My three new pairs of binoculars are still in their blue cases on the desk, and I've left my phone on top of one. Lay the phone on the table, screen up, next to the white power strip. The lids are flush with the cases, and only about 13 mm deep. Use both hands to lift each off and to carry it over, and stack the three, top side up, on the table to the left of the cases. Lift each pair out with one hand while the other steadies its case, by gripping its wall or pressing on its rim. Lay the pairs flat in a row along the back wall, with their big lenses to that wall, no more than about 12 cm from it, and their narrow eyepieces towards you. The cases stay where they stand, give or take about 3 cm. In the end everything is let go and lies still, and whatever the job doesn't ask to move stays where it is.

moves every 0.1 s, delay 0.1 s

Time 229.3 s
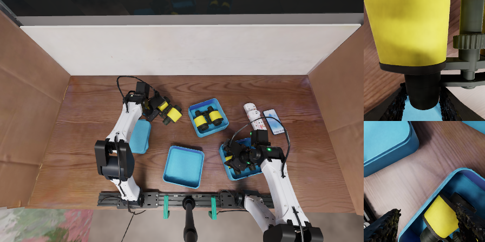C568 R554695283458590512557516580062 L460698342514596526575507434034

R529505506491520488500 L471503543503474498490
R529504506492520488500 L470504542503473497490
R530504507492520488500 L470504543504473497490
R530505506493521488500 L469504542504473497490
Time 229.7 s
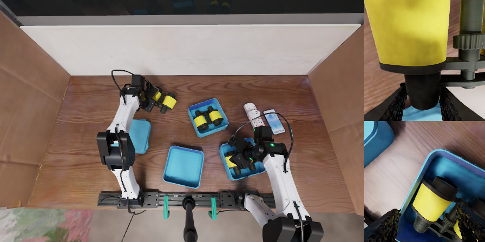C568 R562696286470595512572514568062 L453698355510594532589506454034

R530505505493521488500 L469504542504474497490
R530505505494521487500 L468504542504474497490
R530505506495521487500 L468506540504474496490
R530507505495522487500 L471517533501476497490
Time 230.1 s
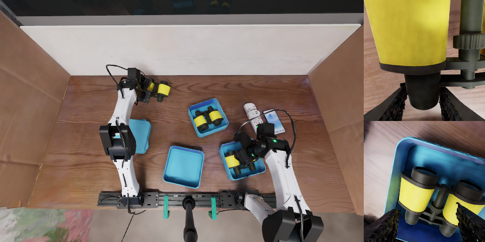C568 R570697288483598511585509553062 L446699369507592539597503476034

R530509506497521488500 L473526527499479497490
R523507504498516490500 L480523516498485499490
R519507503498514492500 L484525508497490500490
R517507503498512493500 L487522505497493501490
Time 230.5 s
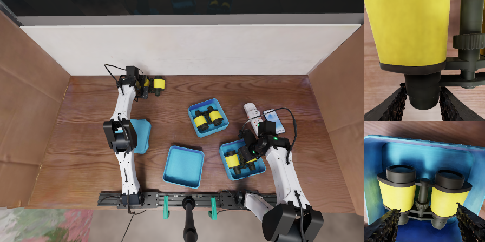C568 R577699290494599510593502538062 L442706376504592538600499492034

R516508503498511493500 L488520506497495502490
R515507502499510494500 L488520504497495502490
R513507501499509494500 L488519503497496502490
R512507500499508495500 L488516503498496503490
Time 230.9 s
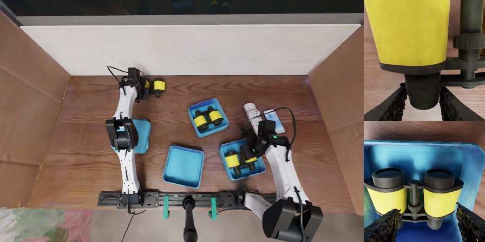C568 R580700292499599510595498530062 L442712377504594535600498494034

R510507499498507496500 L488511503499496503490
R509507498498506496500 L488510503499496503490
R509508498498506496500 L488510503499497503490
R509507498499506496500 L488511503499497502490
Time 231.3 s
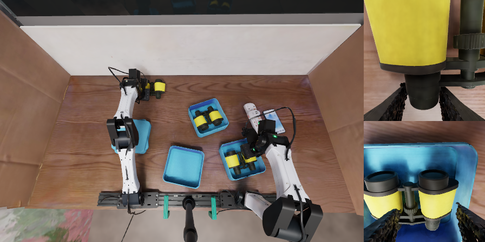C568 R582701292502599510596496526062 L442714377504594533600497494034

R509508497498506496500 L489512503499497502490
R509509496498506496500 L488512504499497503490
R508509496498505497500 L488510504499497503490
R506508494497504498500 L488507504500497503490
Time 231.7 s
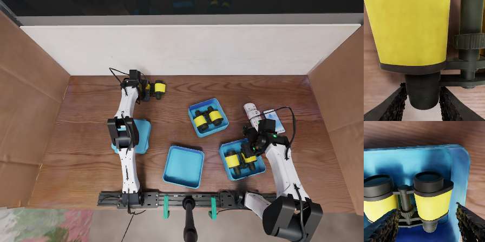C568 R583701294504599511597493523062 L442717377504595532600497494034

R505508493497504498500 L488505503500497503490
R504508494497503498500 L488504502500497503490
R504508494497503498500 L488504502500497503490
R503508494497502499500 L488504502500497503490
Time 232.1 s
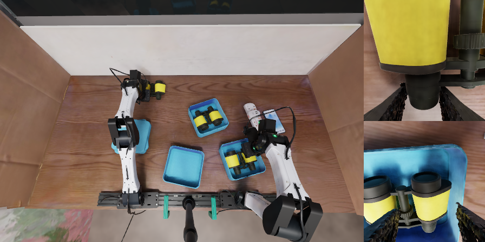C568 R584701294505599511597492522062 L442717377504595532600497494034

R502506494 L490504502500497502490
R501504496 L492503503500498502490
R500502497 L495502502
R500501499 L498502500
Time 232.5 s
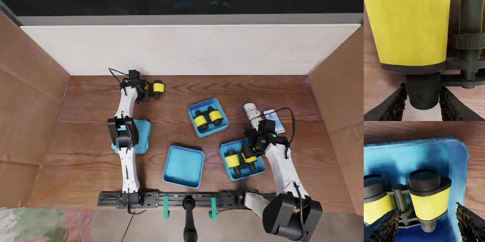C568 R585703292506599509598492520062 L439718378502595533600499496034

L500502499
L499502499
L500502499
L500502498
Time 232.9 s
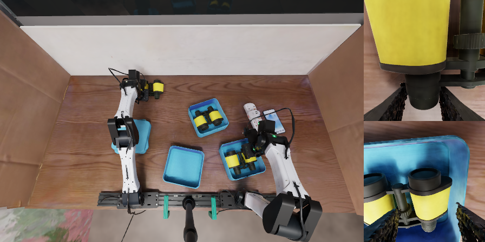C568 R585703292506599508598492520062 L439718378502594533600499497034

L500502498
L500502498
L500502498
L500502498
L500502498
L500502498
L500502498
L500502498
L500502498
L500502498
L500502498
L500502498499500500524
L500502498499500500524
L500502498499500500519
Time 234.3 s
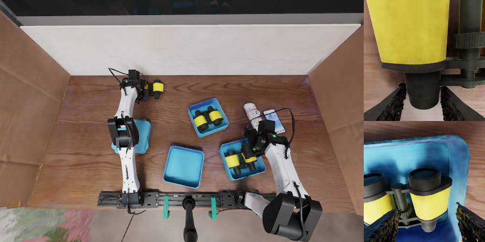C568 R585703292506599508598492520062 L439718378501594533600500497046

L502502499
L502502499
L502501500
L502496500501500499500
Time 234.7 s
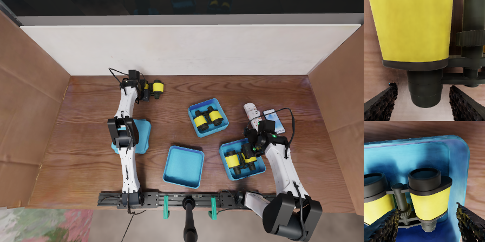C568 R585703292506599508598492520062 L438718378500595532600501497056

L502491499
L502480497503500499500
L502469496504500499500
L502452497507500499500
L502436499511500500500
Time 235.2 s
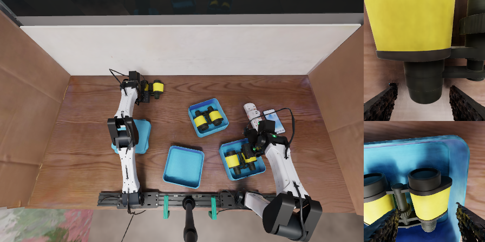C568 R585703292506599508598492520062 L439719376500595530600500497056

L513443491511502499500
L525459484509505497500
L535474478506507496500
L543483476505509495500
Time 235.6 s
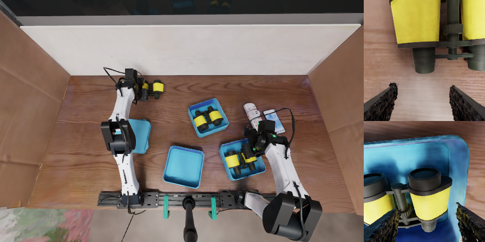C568 R585703292506599508598492520062 L440707372501593537600501496056

L547482476505509494500
L546479476506509494500
L544476478507508494500
L543477477507508494500
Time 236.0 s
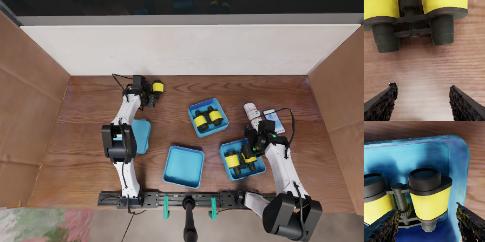C568 R585703292506599508598492520062 L452707363507592539599498488056

L544479476507508494500
L543481475506508494500
L543481475506508494500
L543481476507508494500
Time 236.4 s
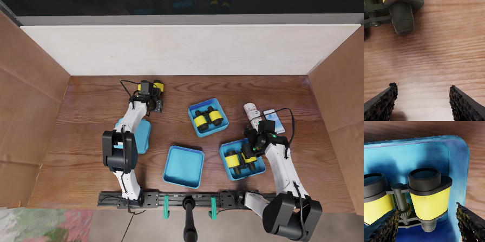C568 R585703292506599508598492520062 L464705355513590541598495479056

L543481475507508494500
L542482474506508494500
L542483474506508494500
L541483474507508494500
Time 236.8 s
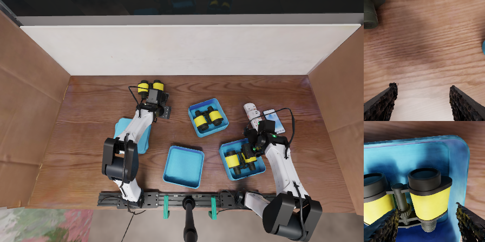C568 R585703292506599508598492520062 L476703347520587544595493471056

L541483473507508494500
L541484473506507494500
L541484473506507494500
L540485473506507495500
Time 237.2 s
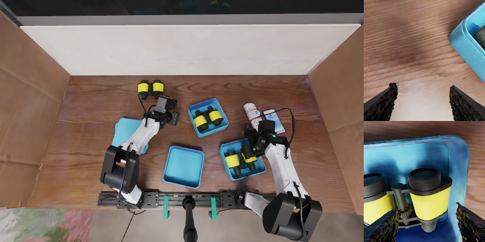C568 R585703292506599508598492520062 L488701338527584547592491462056

L538485473506506495500
L538485474507506495500
L536486474507505495500
L535488474507505496500
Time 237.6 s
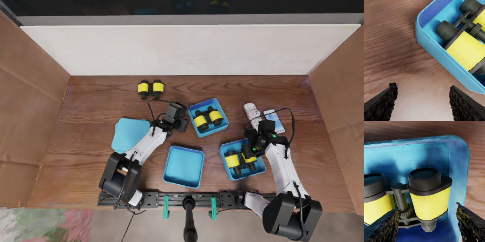C568 R585703292506599508598492520062 L501700330535580548588489454056

L534488474507505496500
L534489474507505496500
L534489474507505496500
L534489474507504496500
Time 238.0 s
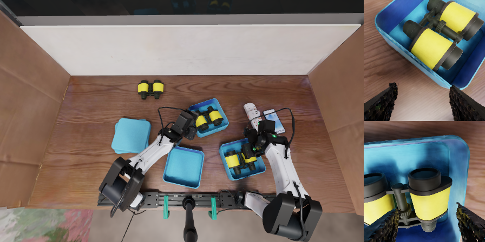C568 R585703292506599508598492520062 L513699321541577549584489446056

L533489474507504496500
L533489474508504496500
L532489475508504496500
L532490475508503496500
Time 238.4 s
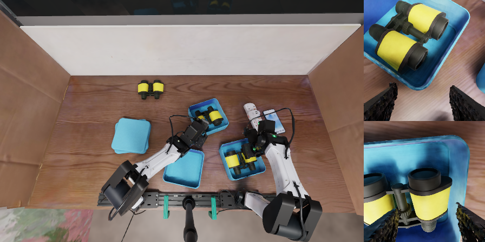C568 R585703292506599508598492520062 L525699312547572550579490440056

L532491475508503496500
L531493475507503497500
L531497475507503498500
L529501476506503499500
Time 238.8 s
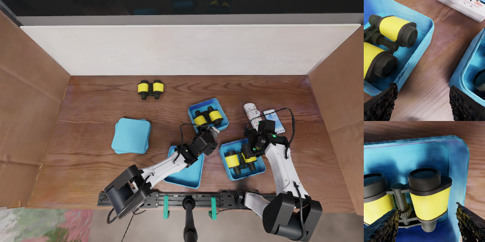C568 R585703292506599508598492520062 L536696304554565553575492434056

L519504484504501500500
L517505487504501500500
L517502490504500498500
L518503487504501498500
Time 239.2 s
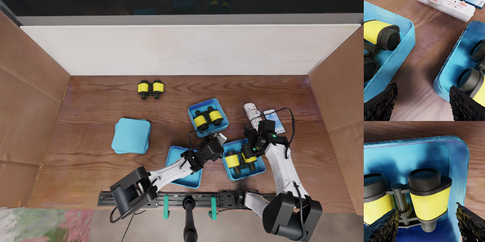C568 R585703292506599508598492520062 L544697298556563554572495431056

L516503489504501499500
L513503491503501499500
L511502492
L509500495
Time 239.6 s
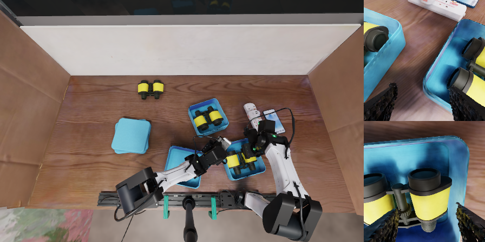C568 R585703292506599508598492520062 L548699294558561554571496429056

L509499495502500498500
L511498495503501498500
L510498495503501498500
L509500495
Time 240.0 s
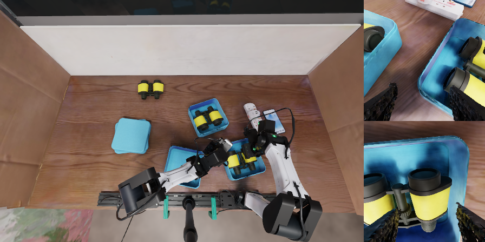C568 R585703292506599508598492520062 L550700293558560555570497429056

L509500495
L508499495
L507497496
L506495498
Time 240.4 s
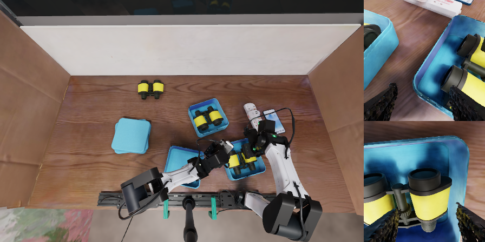C568 R585703292506599508598492520062 L550702292558560555570498428056

L506494499
L506495498
L506495499
L505495499
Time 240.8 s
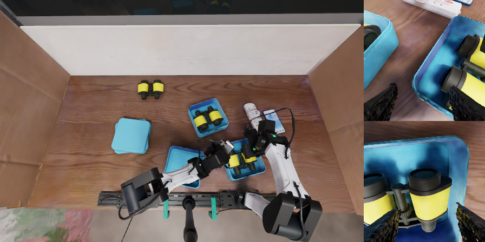C568 R585703292506599508598492520062 L551701292559559555570498429056

L504496500
L503496500
L503496501
L503496501
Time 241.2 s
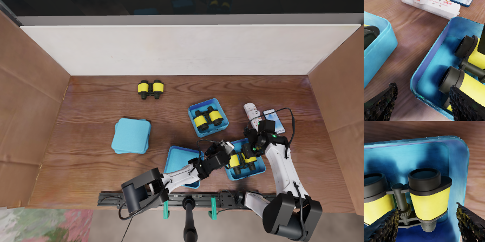C568 R585703292506599508598492520062 L551701291559559555570498429056

L502497501
hold
hold
hold
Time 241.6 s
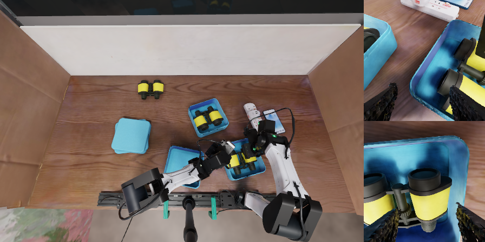C568 R585703292506599508598492520062 L552700291559558556570497429056

R498509511496498500500 L501504501500500501460
R496515520492496501500 L501507502500500501460
R496515519493496501500 L501507502500500501466
R495515515493496501500 L499508501499500502484
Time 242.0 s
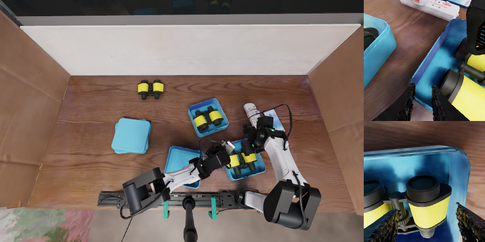C568 R585706296505600503598494521062 L552702292559559556570497429010

R495514513494496501500 L499507501
R494514511494496501500 L499507501
R494514505494497500500 L499508501499500502500
R495512503495498500500 L499508501
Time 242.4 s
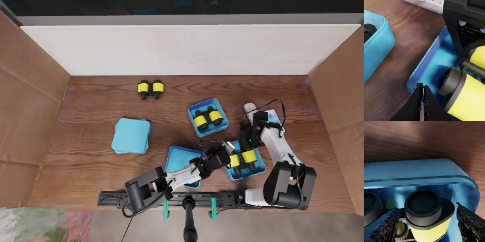C568 R585711300504600496597498524062 L553704292558560555570498429000

R497512501495498500500 L499508501499500503500
R498511499496499500500 L498508501
R498509499496499500500 L498508501
R498507498497499500500 L497508500
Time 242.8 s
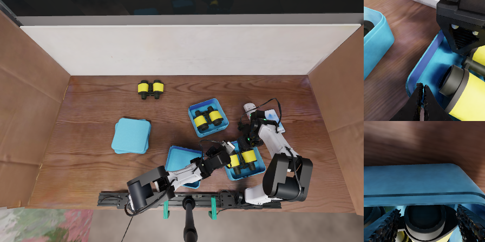C568 R584715301503600491597500525062 L553706292557561555570498429000

R498507497 L497510500499500503500
R499506496497500500500 L497511500499500504500
R499506495497500500500 L496511500499500504500
R499506494497500500500 L495510499499500504500
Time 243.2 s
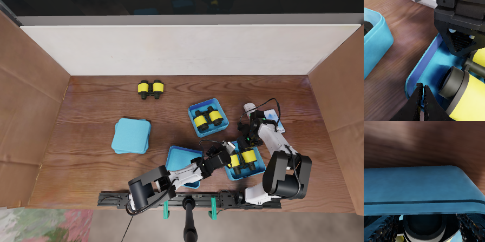C568 R584716301502599489597500525062 L554706292558560555570498429000

R498504495 L494510499499500504500
R498503496 L494510499499500503500
R498503495 L494510499499500503500
R499503495 L494510499499500504500
R499503495 L494510499499500503500
R499503496 L495509499499500503500
R499503496 L495509499499500503500
R499503496 L495509498499500503500
R499503496 L495508498
R499502496 L496508499
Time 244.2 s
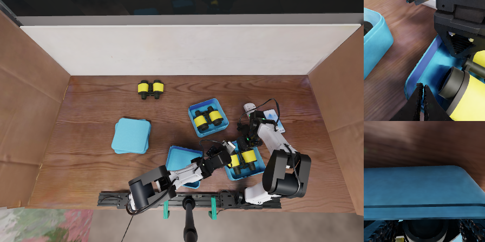C568 R584717300502599488597501525062 L554706292558560555570498429000

R499502496 L496508499
R499502497 L496507499
R499501498 L496508498
L496508498
L496508498
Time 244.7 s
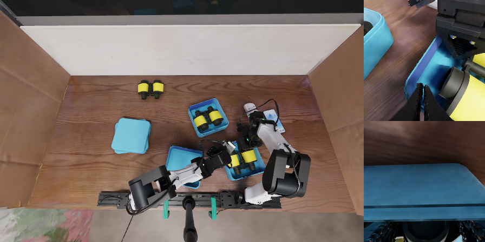C568 R584717299503599487597501525062 L554706292558560555570498429000

L496507498
L496507498
R499500500500500500460 L496508499
R499500500500500500460 L496508499
R500499501500500500460 L496507499
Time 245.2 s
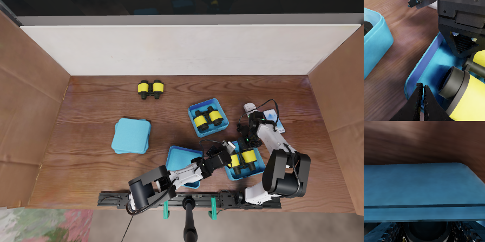C568 R584717299503599487597501525048 L554706292558560555570498429000

R500499501500500500460 L496508498
R500500501501500500460 L496507498
R501496502502500500490 L496507498
R502492501503500500490 L496508498
R502486502506500499490 L496507498
R502479503508500499490 L496508498
